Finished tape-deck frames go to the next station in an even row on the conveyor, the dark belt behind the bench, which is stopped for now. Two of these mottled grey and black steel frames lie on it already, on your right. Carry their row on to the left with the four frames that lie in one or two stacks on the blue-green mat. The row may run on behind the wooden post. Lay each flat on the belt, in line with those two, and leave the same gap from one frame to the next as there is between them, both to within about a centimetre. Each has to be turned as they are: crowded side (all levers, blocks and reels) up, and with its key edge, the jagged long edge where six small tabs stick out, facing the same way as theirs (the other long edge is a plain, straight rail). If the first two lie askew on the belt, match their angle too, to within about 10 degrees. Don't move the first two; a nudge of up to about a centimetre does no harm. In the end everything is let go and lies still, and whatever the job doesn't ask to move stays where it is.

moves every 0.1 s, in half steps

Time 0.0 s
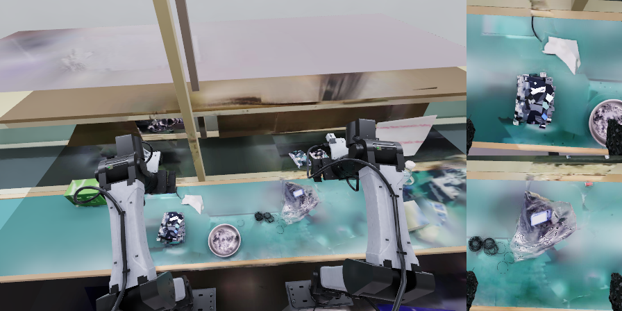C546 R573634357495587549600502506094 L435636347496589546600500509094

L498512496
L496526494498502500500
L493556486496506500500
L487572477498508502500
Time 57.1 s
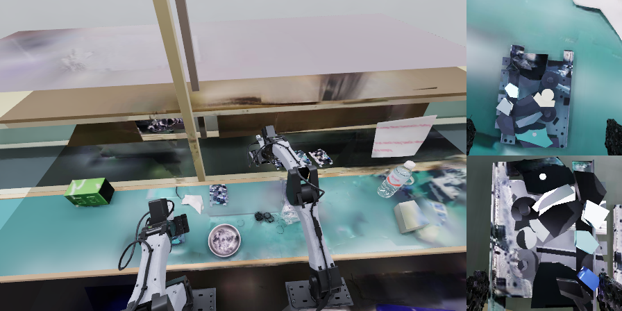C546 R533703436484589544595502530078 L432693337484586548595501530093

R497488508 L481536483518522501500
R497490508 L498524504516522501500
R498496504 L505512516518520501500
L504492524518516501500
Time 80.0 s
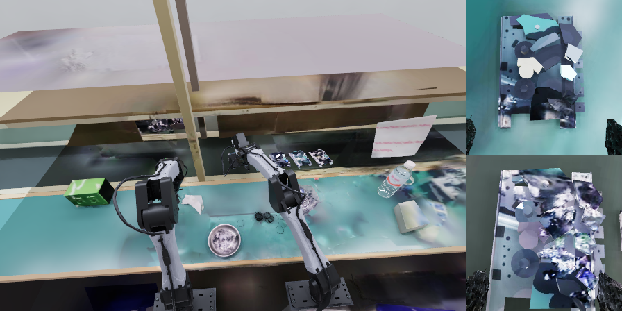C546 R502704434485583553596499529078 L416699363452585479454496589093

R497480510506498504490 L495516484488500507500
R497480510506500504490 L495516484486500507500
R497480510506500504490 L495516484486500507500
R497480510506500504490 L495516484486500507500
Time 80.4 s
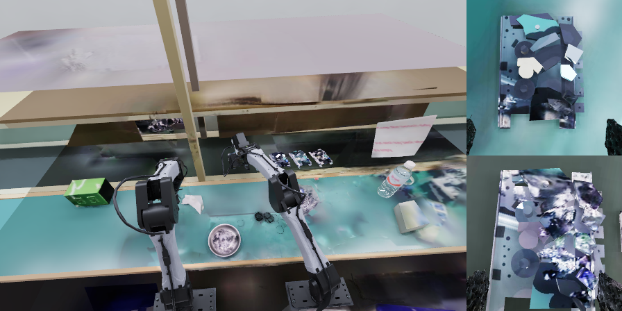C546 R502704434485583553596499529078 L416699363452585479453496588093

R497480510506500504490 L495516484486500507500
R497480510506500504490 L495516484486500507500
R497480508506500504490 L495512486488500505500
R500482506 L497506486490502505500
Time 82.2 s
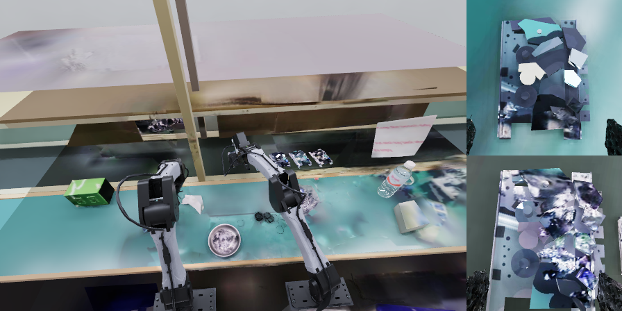C546 R502703435483582555596500529078 L415701362450583476454498589093

R508510499498494500490 L480508493
R510528499498494500490 L480524495
R506534500 L486540497
R502530498 L488542497
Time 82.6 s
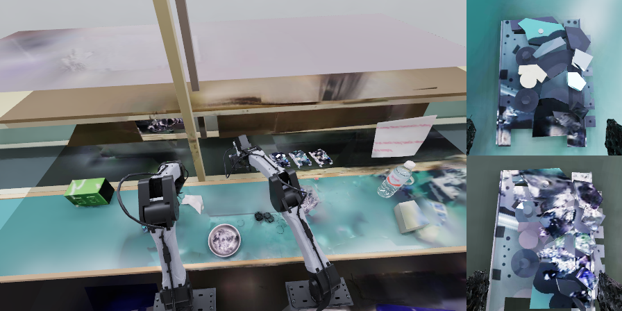C546 R504709435483583553595500530078 L414705361449582474454500589093

R496518500 L490534501
R494502504 L490518505
R494492506 L490508507
R496494502 L490506503
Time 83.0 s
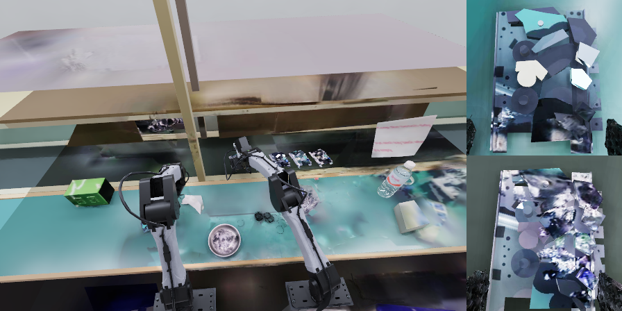C546 R504711435482583554595500531078 L414707361449582474454500589093

R496496498 L490506501
R498498498 L490506499
R498498496 L490506499
R498498496 L490504499
R498498496 L490504499
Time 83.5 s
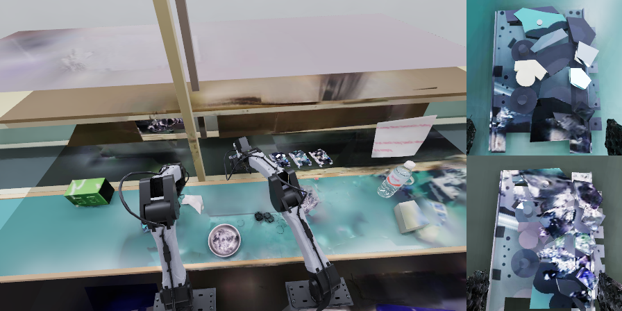C546 R504711435482582554595500531078 L414707361449582475454499589093

R498496498 L490504499
R496496496 L490504499
R496496498 L490504499
R498496498 L490504499
R498496498 L492504499
R496496498 L496504502
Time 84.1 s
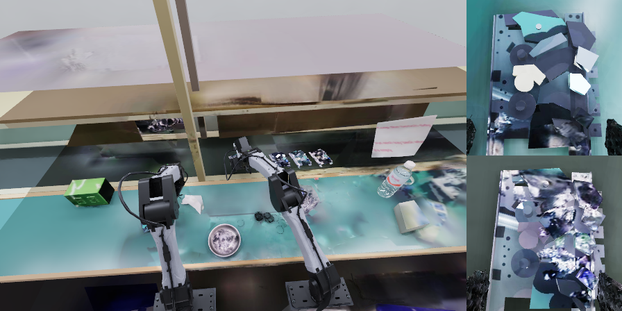C546 R504711435482582554595500531078 L413708361450582474454500589093

R496496498
R496496498
R498496498
R498496498
R498496498
R498496498
R498496498
R498496498
R498496498
R498496498
R498496498
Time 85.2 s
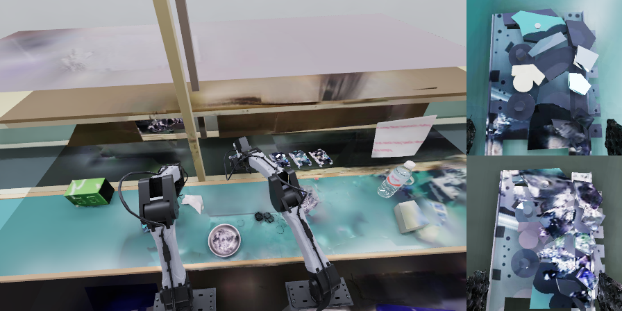C546 R504711435482582554595500531078 L413708361450582474454500589093

R498496498500498500517 L500500500
R498496498500498500517 L500502500
R498496498500498500515 L500502500500500500460
R498498494 L500502500500500500460
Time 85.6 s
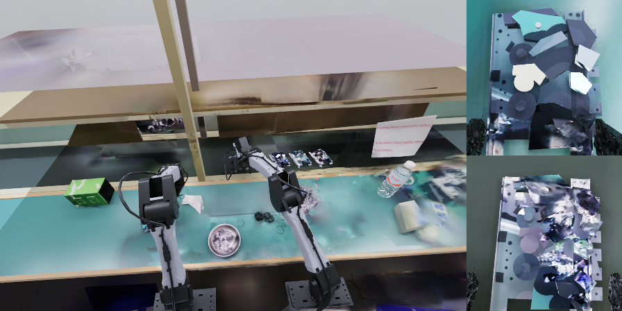C546 R503710436482582555595500531093 L413708361449582474454500589078

R501498492 L500502500500500500460
R501500492 L500502500500500500460
R501486492 L500502500500500500460
R501474492
R505438488
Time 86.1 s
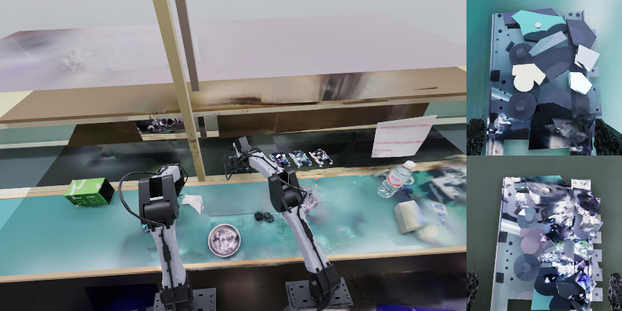C546 R503710436482582555595500532093 L413708361449582474454500589078

R509402485
R539380454496502500500 L500490500
R569372426498506500500 L500478500
R599404394496510500500 L504446500500502500490
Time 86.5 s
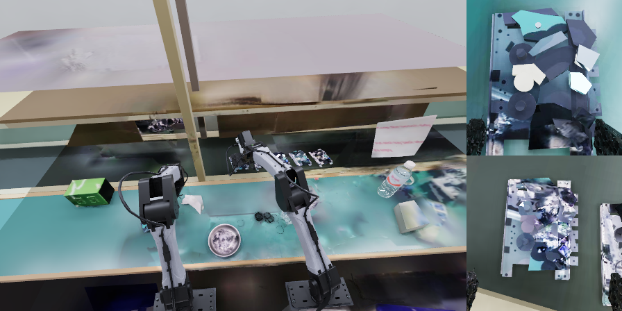C546 R509695428483583553595500530093 L413708361449582474454500589078

R611440391498512500500 L510416499500506500490
R609478395500512500500 L536384494500524500490
R605498398500510500500 L563360486500540500490
R601500398500510502500 L599366480502564500490
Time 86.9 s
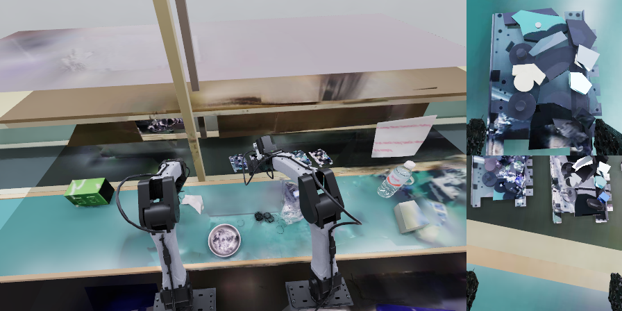C546 R529691409487584552597500523093 L418697363447583481464498593078

R601488400504510502500 L622392472500580502490
R601480400506510502500 L625434464494590504490
R601482398504508502500 L622462476498594504490
R601490396502508500500 L615472491504594504490
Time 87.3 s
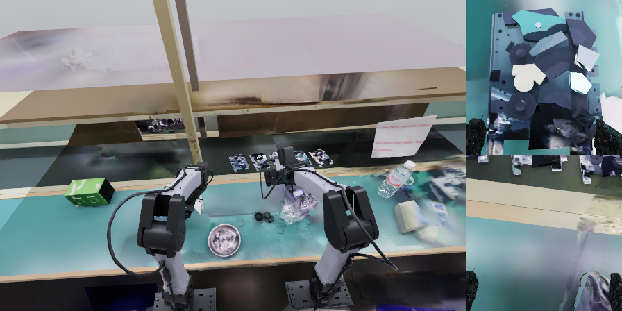C546 R547687392491583555599501516093 L440690356444583502511504599078

R599498392500506500500 L614472501510596503490
R597504390498506500500 L613468517514596501490
R593504390496506500500 L613468525514598499490
R581506399 L611468549514598497490
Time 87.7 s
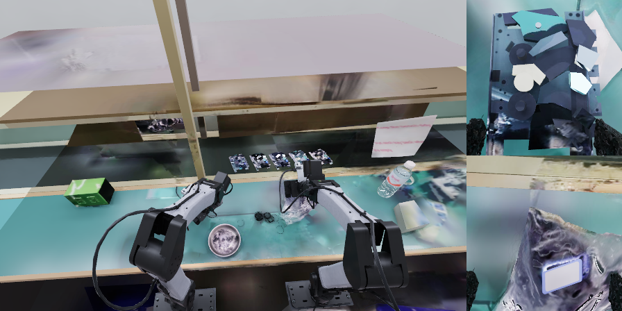C546 R566684376495580559600500508093 L457690355452583528558506582078

R570512402492500499500 L614470565512600495490
R550522411488498501500 L608470601512594493490
R537528418484496503500 L606470625513590491490
R518530435484494503500 L590468656515574491490
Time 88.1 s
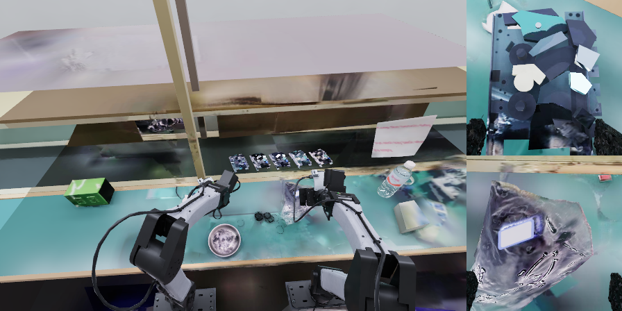C546 R577682367499579562600499504093 L470690365468584543587508549078

R507530446484494505500 L579466681515562489490
R493530457484494505500 L554460696517542487490
R490528465484494505500 L536456697519530487490
R488528471486496505500 L528456692519520487490
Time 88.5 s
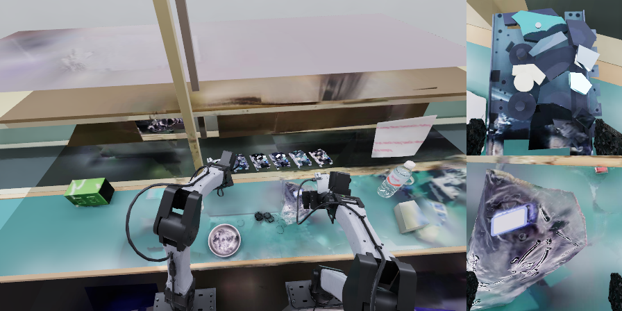C546 R579683364498579561600498506093 L474692390476586544594510533078

R488526471486496505500 L522456686517516487490
R490526473486498505500 L520456722531514484490
R490526473486498505500 L517458766549514479490
R490526473488498505500 L517466794572514476490
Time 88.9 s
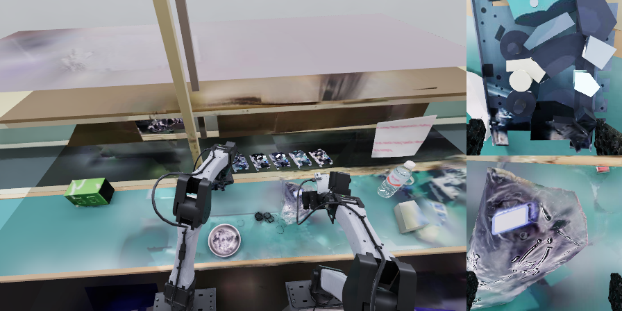C546 R578683364497580560600498506093 L474695389472595513593523529078

R490524473488498505500 L518466824596516476490
R490524473488498505500 L513460775595514482460
R492524475488500505500 L514480633549510493462
R492524475488500505500 L526494564524510496471
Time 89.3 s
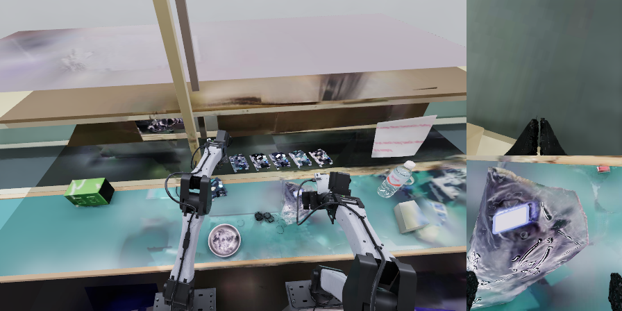C546 R578683364497580560600498507093 L471699429480586547595505531002

R500500500500500500500 L500500500500500500495
L500500500500500500500
L502490500
L508488504
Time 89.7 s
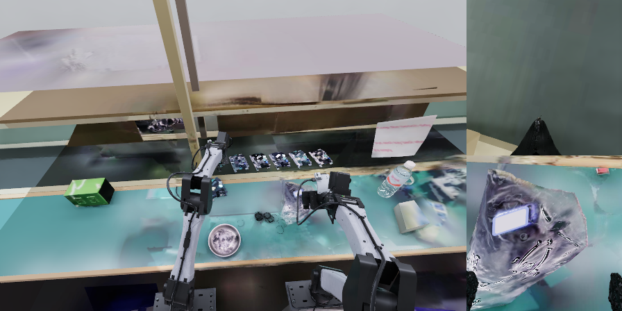C546 R578683364497579561600498507093 L470702429479587545595507531000

R498502496 L510488507
R498504496 L510488505
R500502496 L518486505
R498502496 L524484506
R498502496 L540480503504502496500
R498504496 L560474504506502496500
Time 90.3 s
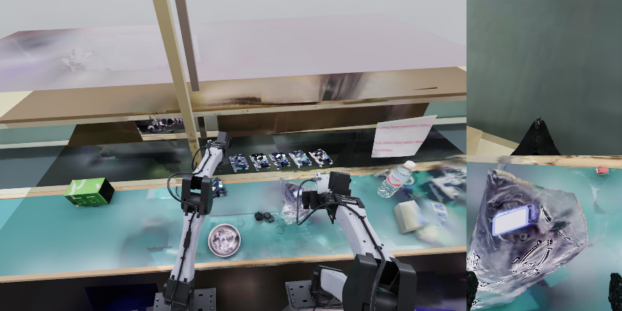C546 R578683364497579561600498507093 L471701428478587545595508531000

R498502496 L570472474506502494540
R498502496 L570472444506500494540
R498502496 L551468417506498492540
R498502496 L539422428523494489540
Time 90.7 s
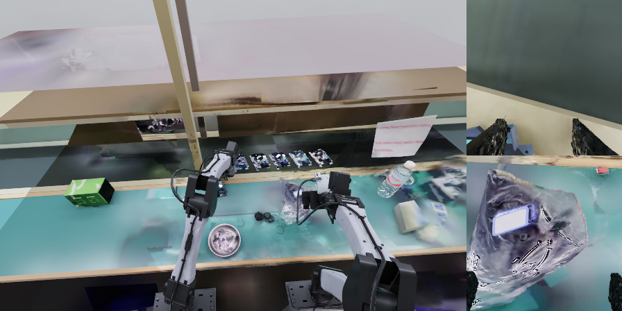C546 R578683364497579561600498507093 L478709413475590535595516527057

R498504496 L524396443535490484540
R500502496 L516410441537488482526
R498502496 L507426448539486482511
R498504496 L501438454537484482500
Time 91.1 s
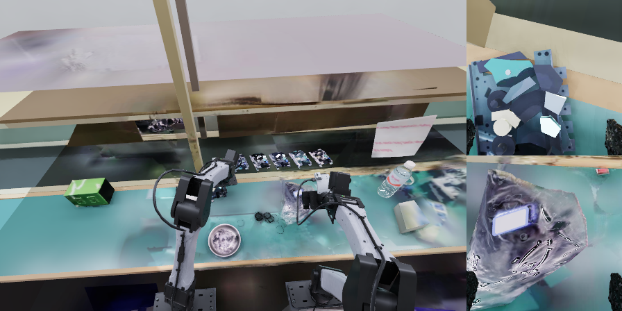C546 R578682364497579561600498507093 L476705397474589538594513532093

R500504496 L502442470539484482500
R498504496 L501442480537484482500
R498504496 L506448492535488482500
R498504496 L510454501533490484500
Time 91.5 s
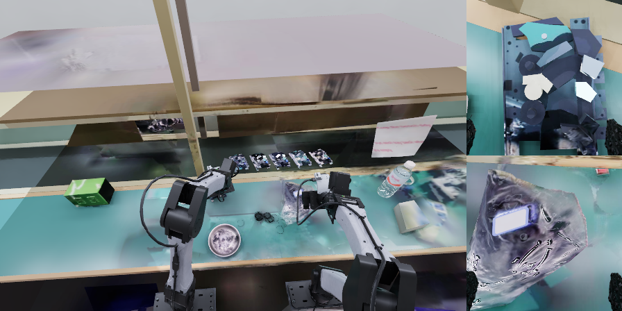C546 R578682364497579561600498507093 L472705388473587542592510538093

R498504496 L517458511531492486500
R500504496 L521460519527494486500
R498504496 L524454526525496486500
R500504496 L522452525525498488500
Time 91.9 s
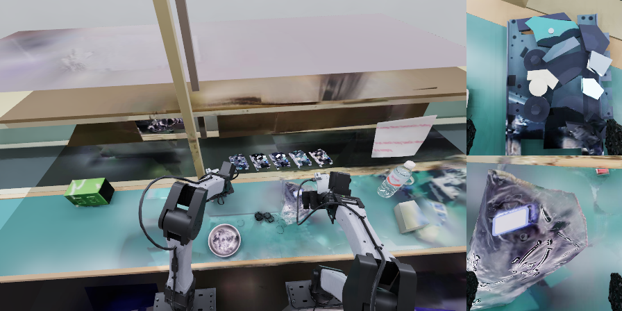C546 R578682364497579561600498507093 L472706387473586544591507541093

R500504496 L521452521521498487500
R498504496 L521454519521500489500
R498504496 L521452519521500489500
R500504496 L521452519519500489500
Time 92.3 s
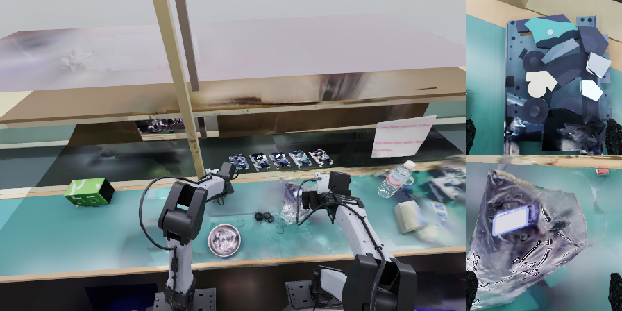C546 R578682364497579561600498507093 L472706387473585545591507541093

R500504496 L521452519519500489500
R498504496 L521450519519500489500
R498504496 L521450519519500489500
R500504496 L521450519519500489500
R500504496 L521450519519500489500
R498504496 L521450519519500489500
R498504496 L519456517517500489500
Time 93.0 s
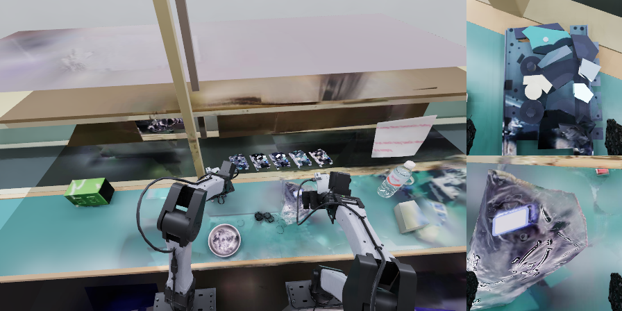C546 R578682364497579561600498507093 L473703389475584548591503541093

R500504496 L515470513512500493500
R500504496 L510490507506500494500
R500504496 L506502502
R498504496 L504504500
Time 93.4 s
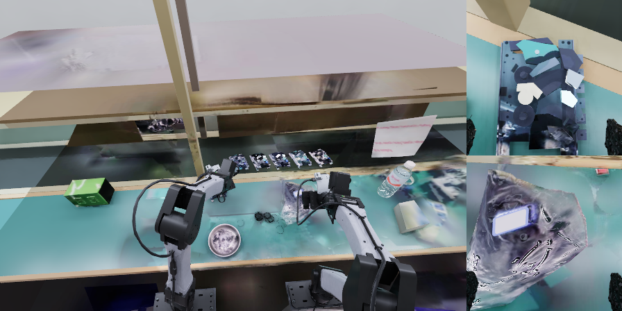C546 R578682364497579561600498507093 L474700390476582552591500542093

R498504496 L504504500
R500504498 L504504498
R498504498 L504504500
R498504496 L504502500
R500504496 L504504500
R500504498 L504504498
R498504498 L504504498
R498504496 L504504498
R500504496 L506514496
R500504496 L510524495
